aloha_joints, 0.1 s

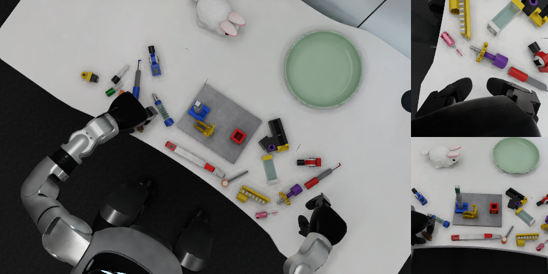R joints -6 -59 8 -1 -18 21 22, 288 -282 69, 1 34 -94, 100 -2 0, 20, tips -10 62 133, -10 90 131, -47 33 64. L joints -5 46 -17 2 44 -8 -18, 271 190 18, -12 -12 -98, 85 -52 -4, 23, tips 5 66 124, 7 97 131, 44 39 55. Camera 242 -26 1392, 6 4 -100, 50 -87 0
[-0.087, 0.802, -0.302, 0.035, 0.770, -0.132, -0.310, 0.24, 0.005, 0.066, 0.124, 0.007, 0.097, 0.131, 0.044, 0.039, 0.055, -0.097, -1.036, 0.147, -0.023, -0.319, 0.364, 0.385, 0.21, -0.010, 0.062, 0.133, -0.010, 0.090, 0.131, -0.047, 0.033, 0.064]

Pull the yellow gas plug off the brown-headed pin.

[-0.088, 0.841, -0.253, 0.022, 0.713, -0.164, -0.306, 0.31, 0.005, 0.067, 0.124, 0.007, 0.096, 0.130, 0.044, 0.039, 0.055, -0.097, -1.036, 0.147, -0.023, -0.319, 0.364, 0.385, 0.19, -0.010, 0.061, 0.133, -0.010, 0.090, 0.131, -0.047, 0.033, 0.064]
